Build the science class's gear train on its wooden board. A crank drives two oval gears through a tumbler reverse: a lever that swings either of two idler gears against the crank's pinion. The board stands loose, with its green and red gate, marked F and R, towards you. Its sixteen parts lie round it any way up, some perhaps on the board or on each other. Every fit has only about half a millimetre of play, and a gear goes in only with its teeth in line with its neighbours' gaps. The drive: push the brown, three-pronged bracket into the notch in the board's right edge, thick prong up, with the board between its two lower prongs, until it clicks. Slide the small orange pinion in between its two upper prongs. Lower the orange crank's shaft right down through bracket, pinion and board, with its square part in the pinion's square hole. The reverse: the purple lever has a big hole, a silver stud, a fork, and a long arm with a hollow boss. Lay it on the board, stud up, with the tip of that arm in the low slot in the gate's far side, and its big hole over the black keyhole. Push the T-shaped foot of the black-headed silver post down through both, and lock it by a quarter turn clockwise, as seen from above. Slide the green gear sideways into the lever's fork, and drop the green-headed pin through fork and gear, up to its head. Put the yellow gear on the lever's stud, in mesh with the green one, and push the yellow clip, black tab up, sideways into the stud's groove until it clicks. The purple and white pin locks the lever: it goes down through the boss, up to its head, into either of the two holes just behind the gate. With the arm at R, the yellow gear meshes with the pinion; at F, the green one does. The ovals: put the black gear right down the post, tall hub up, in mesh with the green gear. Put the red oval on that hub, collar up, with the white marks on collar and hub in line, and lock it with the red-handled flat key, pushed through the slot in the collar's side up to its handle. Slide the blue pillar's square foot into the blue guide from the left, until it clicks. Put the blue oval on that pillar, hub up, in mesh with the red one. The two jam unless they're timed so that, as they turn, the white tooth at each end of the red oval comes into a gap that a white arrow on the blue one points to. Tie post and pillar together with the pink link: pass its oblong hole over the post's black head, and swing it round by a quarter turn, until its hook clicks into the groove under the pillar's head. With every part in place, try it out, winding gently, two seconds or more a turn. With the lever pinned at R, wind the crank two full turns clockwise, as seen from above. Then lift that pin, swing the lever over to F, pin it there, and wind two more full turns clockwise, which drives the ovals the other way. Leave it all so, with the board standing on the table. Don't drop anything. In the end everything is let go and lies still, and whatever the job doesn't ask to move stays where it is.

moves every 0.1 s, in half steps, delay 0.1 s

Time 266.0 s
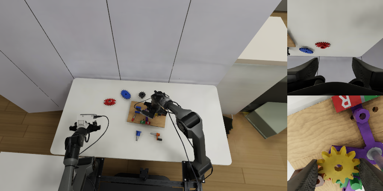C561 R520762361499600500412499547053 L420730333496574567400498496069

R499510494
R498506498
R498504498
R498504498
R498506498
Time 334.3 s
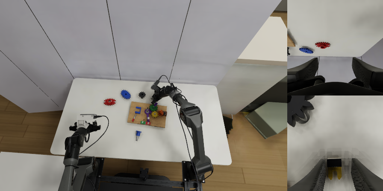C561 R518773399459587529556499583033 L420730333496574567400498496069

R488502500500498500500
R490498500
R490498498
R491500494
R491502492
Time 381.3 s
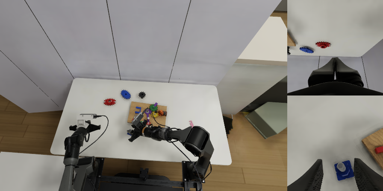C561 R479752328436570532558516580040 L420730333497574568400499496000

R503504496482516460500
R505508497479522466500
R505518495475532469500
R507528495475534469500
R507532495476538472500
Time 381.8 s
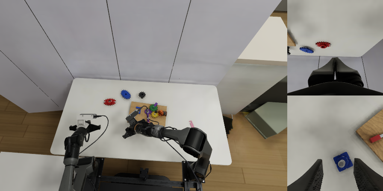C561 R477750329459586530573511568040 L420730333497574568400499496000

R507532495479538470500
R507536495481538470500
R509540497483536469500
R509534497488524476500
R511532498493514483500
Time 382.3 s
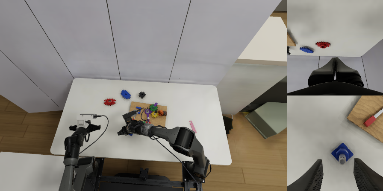C561 R477753329481595526589505545040 L420730333497574568400499496000

R509530497496506489500
R504532499497504491500
R504532499499502494500
R504532501499502494500
R504528501499502494500
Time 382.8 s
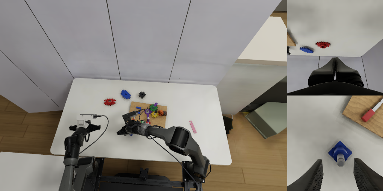C561 R477757329487596524592502539040 L420730333497574568400499496000

R504524501499500494500
R504518501
R504514501
R504514501
R504514501
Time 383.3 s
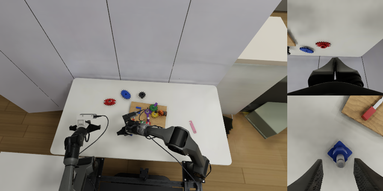C561 R477759328488596524592502539040 L420730333497574568400499496000

R504512501
R502506502
hold
hold
hold
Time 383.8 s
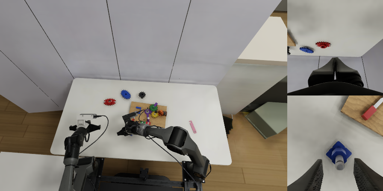C561 R478760329490597524592500539040 L420730333497574568400499496000

hold
R504518501500500498500
R506534501501498496500
R506542501
R504532501
R502528500
R502524502
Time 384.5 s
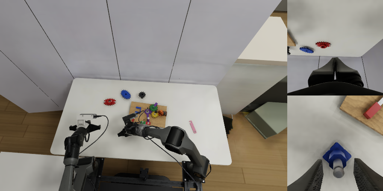C561 R478765329492597524592498540040 L420730333497574568400499496000

R501524504
R501524504
R501524504
R503520505
R503518505
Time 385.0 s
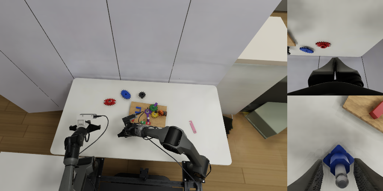C561 R478769329491597524591498541040 L420730333497574568400499496000

R501516504
R502512502
R504510503
R503506505
R503504505
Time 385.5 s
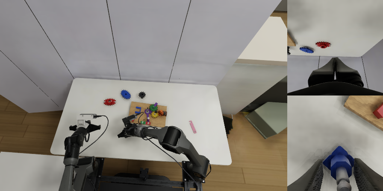C561 R477771329492597524591498541040 L420730333497574568400499496000

R504504503500500502460
R504504503500500502460
R504504503500500502476
R504504503500500500477
R502502502500502500477
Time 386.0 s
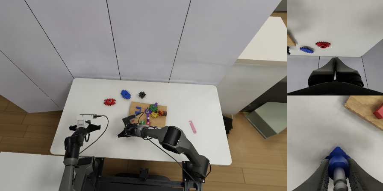C561 R477771329491597524591499541024 L420730333497574568400499496000

R504504501500502500477
R504504501
R502502500
hold
hold
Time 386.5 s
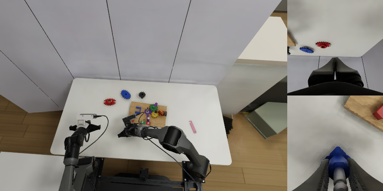C561 R477771329490596524591499540024 L420730333497574568400499496000

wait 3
R502480500
R500460502500500500490
R502434523500498500490
R501408543500496502490
R495410566501492504490
R493428576501490504490
R493446578502488502490
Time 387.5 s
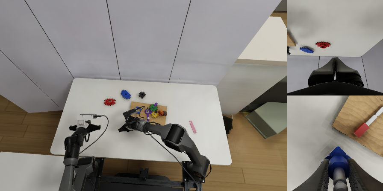C561 R479762338491597524591498542024 L420730333497574568400499496000

R493464552500490502490
R495476550498488502490
R494480560498486502490
R491478574500484502490
R493478554500488502490
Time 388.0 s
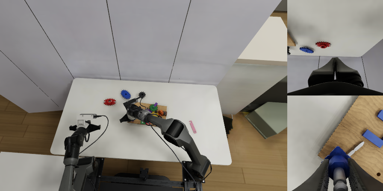C561 R479758352490597523588498548024 L420730333497574568400499496000

R493482552500486502490
R491486549499486504490
R488488549499484504490
R489488543499486504490
R491484527499490504490
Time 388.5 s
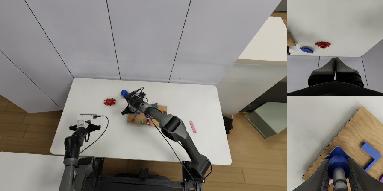C561 R480759365488597522583498555024 L420730333497574568400499496000

R491490517499492504490
R488494510499492504490
R485498507501492504490
R486496508501494504490
R486494510501494504490
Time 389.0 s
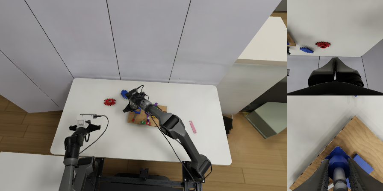C561 R481762370488597521581498558024 L420730333497574568400499496000

R483486507501496506490
R481486505503496507490
R482490501503498507490
R484492501503498507490
R484492501501498506490
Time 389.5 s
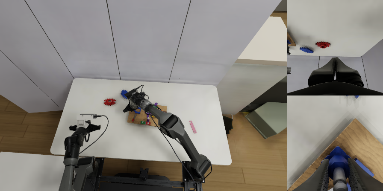C561 R481764371487597521580498559024 L420730333497574568400499496000

R486490500501498506490
R484486497501498506490
R484480497503498507490
R484480497501498506490
R486480500501498506490
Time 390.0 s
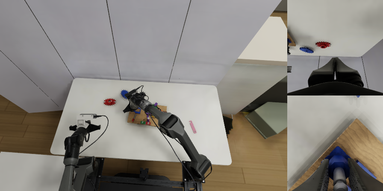C561 R481766371487597520580498559024 L420730333497574568400499496000

R488480500503498507490
R489480502
R491482503
R494488499
R496494499
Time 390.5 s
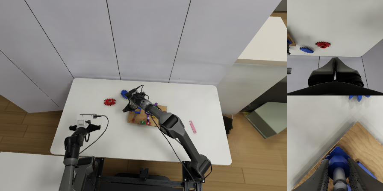C561 R480764371485597521580500560024 L420730333497574568400499496000

R496498499
hold
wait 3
R499506496
R499512494498498498490
R499514494
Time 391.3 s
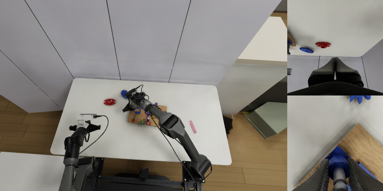C561 R479763371484596522580500560024 L420730333497574568400499496000

R501514494
R501514494
R505516495
R509520493
R509522493
R509518495
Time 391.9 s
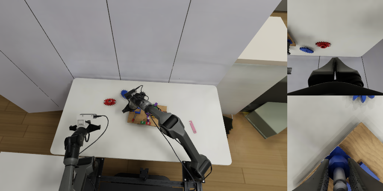C561 R479765370484596521580500561024 L420730333497574568400499496000

R506508499
R506506501
R506506501
R506506501
R504506501
R504504501
R504504501
R504504501
R504504501
R504504501
R504502501
hold
R504502501
R506502501
R506504501
R506504501500498500490
R506504501
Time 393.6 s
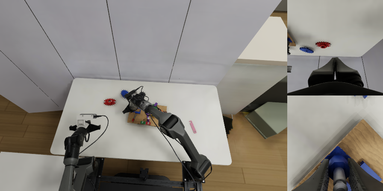C561 R479766370484597521579500561024 L420730333497574568400499496000

R506504501
R506504501
R506504501
R506504501
R506504501
R504504501
R502504500
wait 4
R502500500
R504498501
R506498499
R508498499
R510500500
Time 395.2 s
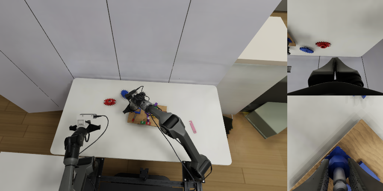C561 R480766370484596521579500562024 L420730333497574568400499496000

R511500498
R511500498
R511500496
R509500495
R511502496
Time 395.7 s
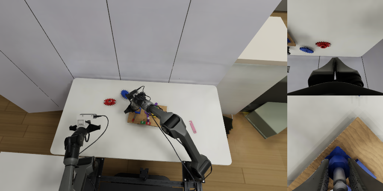C561 R481766370483596521579500562024 L420730333497574568400499496000

R511502496
R511502496
R511502496
R509502495
R509502497
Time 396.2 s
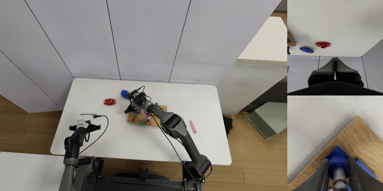C561 R482766370483596522579500562024 L420730333497574568400499496000

R509502497
R509502497
R504502499
hold
hold
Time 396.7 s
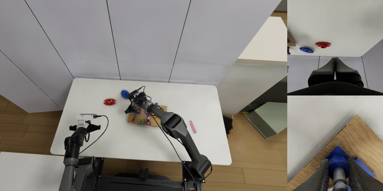C561 R482766370483596521579500562024 L420730333497574568400499496000

hold
R502498498
R503494496498502500490
R503492494
R501492494500502502490
R501492494
R499492496
R497494493
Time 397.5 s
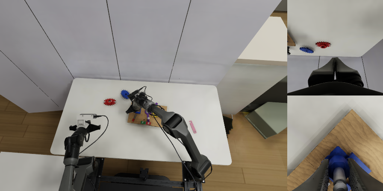C561 R485766369485597520579500561024 L420730333497574568400499496000

R497494495
R497494495
R494494497
R494494499
R492494499
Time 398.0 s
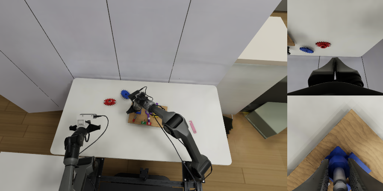C561 R485766369484597520579500561024 L420730333497574568400499496000

R492494499
R492494499
R492494499
R494494499
R494496499
R494496499
R496496499
R496496501
R498496502
R498496502
R498496502
R498496502
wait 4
R500500500
R500502500
R500502500500500500514
R500502500500500500512
R500502500500500500509
hold
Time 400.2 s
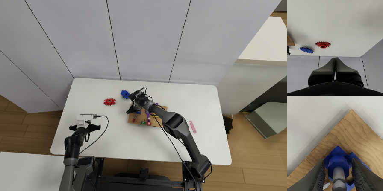C561 R485766369484597520580501561035 L420730333497574568400499496000

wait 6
R502486498
R503468496
R505454495
R508446491
R508432491500504500500
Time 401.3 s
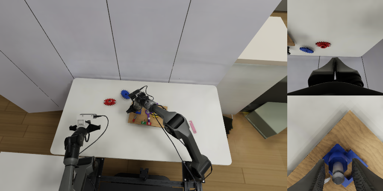C561 R486762369484597520580501560035 L420730333497574568400499496000

R506418491502510502500
R503430492502526502534
R501450494502538502534
R501474494502544502520
R503486496500548502500
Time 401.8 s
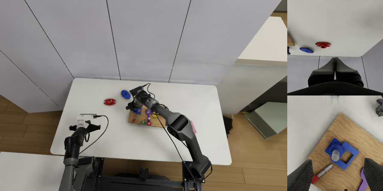C561 R487750368485596523588502547067 L420730333497574568400499496000

R502494498500548500500
R502502498500550500500
R502516498500550498500
R502532498501550496500
R505546497499544494500
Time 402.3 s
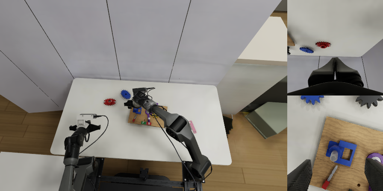C561 R487749369493596529599504513069 L420730333497574568400499496000

R505546497499536494500
R502542498499528494500
R502534498499520494500
R500528498501512496500
R500526498501506496500
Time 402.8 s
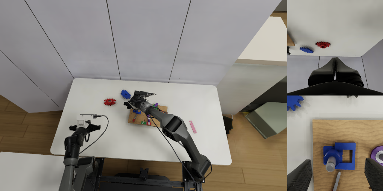C561 R488756369501596529599502489069 L420730333497574568400499496000

R498526498
R499530496499502494500
R497532495
R497526495
R496516497
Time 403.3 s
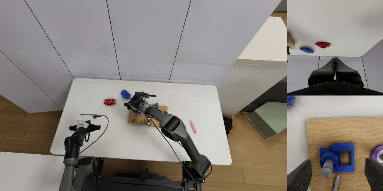C561 R489759369504596529599501486069 L420730333497574568400499496000

R494510499
R494510497
R494510497
R494508499
R496504499
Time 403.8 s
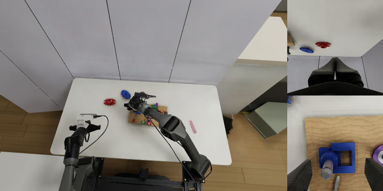C561 R488761368505596529599499486069 L420730333497574568400499496000

hold
hold
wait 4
R500516502
R502530502
R502538500
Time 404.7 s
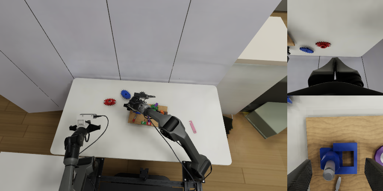C561 R488762369504595529599500487069 L420730333497574568400499496000

R506538499
R509530497
R509526497
R509524497
R511518498
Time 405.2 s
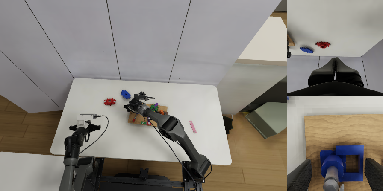C561 R487767369503595530599501487069 L420730333497574568400499496000

R511512498
R514508498499502496490
R519508497499502496490
R521510496498502498484
R521508496498500498488
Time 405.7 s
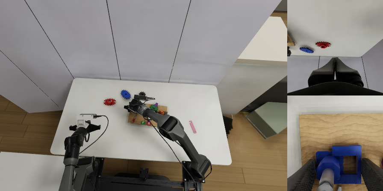C561 R488768369505595530599499487057 L420730333497574568400499496000

R518504499498500498483
R512502500498502500488
R508502499498502500494
R508502499
R506502499
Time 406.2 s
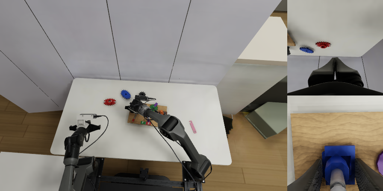C561 R490769368505595530599499487041 L420730333497574568400499496000

R508502499
R506502499500502500490
R506502499
R506500499
R506502499
R504502499
hold
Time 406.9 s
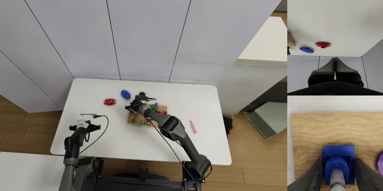C561 R490769368505595530599499487041 L420730333497574568400499496000

hold
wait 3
R500500500500500500514
R498500502500500500511
R498500502500500500506
hold
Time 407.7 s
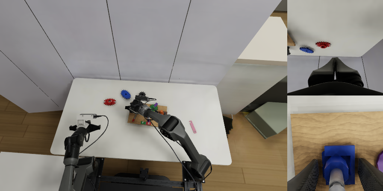C561 R490769368505595530599499486051 L420730333497574568400499496000

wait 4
R498484502
R498468502
R498442502
R498420500
R502408513510500502500
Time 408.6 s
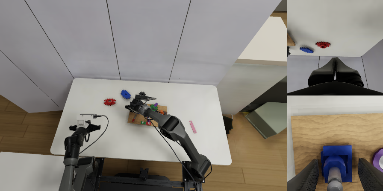C561 R490766368507595530599498486051 L420730333497574568400499496000

R506406525516500501500
R510434548529500497518
R513456567539500495518
R514472582548500494509
R512480583547496496500
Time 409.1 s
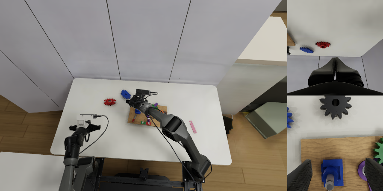C561 R493754376510589543599496484068 L420730333497574568400499496000

R506488562535496500500
R503494553526494500500
R504498547522494500500
R504500545520494499500
R503500539518494501500
